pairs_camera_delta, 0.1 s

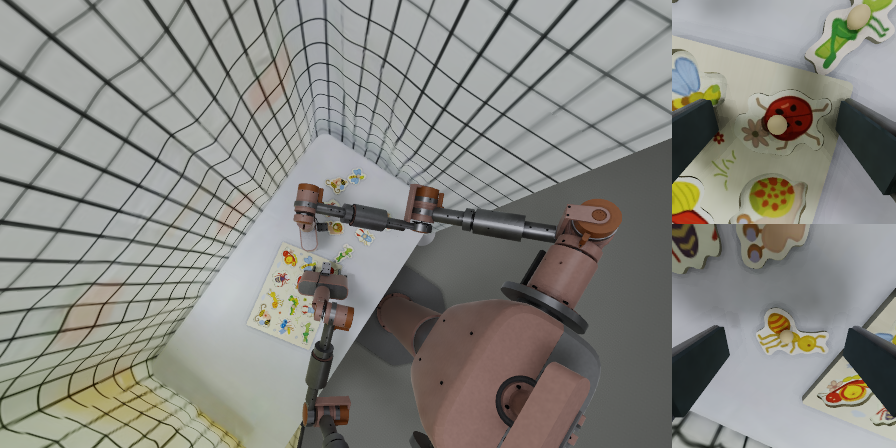R -84 24 1170, -1 12 99, 11 99 -12, 78. L -31 158 1179, 4 -22 98, 99 13 -1, 77. Camera 1213, 0 -13 -99

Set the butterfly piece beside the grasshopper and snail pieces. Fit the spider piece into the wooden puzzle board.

R: position x=+46 y=-8 z=-1 rotation rx=+0.1 ry=+0.9 rz=+5.3 grip=+1 | L: position x=+0 y=-4 z=-12 rotation rx=+0.3 ry=+0.0 rz=+0.1 grip=+1
